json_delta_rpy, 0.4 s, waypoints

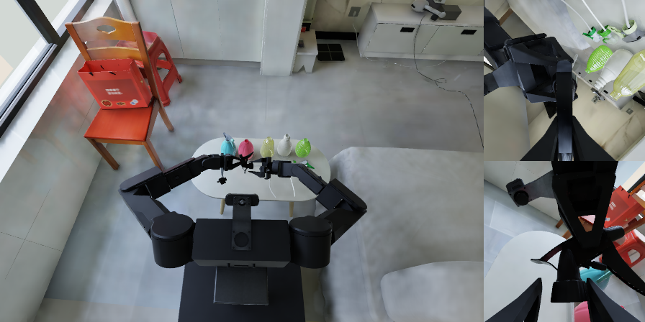R 411 -39 215, 21 94 -27, 84 -3 55, 42. L 422 6 246, 17 -95 -26, 64 30 -70, 11. Camera -168 -9 1261, 50 1 -86, 1 -100 -1

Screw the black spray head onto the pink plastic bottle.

{"right": {"position": {"x": 1.4, "y": 0.0, "z": 1.3}, "rotation": {"roll": -0.2, "pitch": -0.3, "yaw": -0.1}, "grip": 0.31}, "left": {"position": {"x": -0.7, "y": 2.3, "z": -2.4}, "rotation": {"roll": 0.3, "pitch": -0.2, "yaw": -0.5}, "grip": 0.00}}
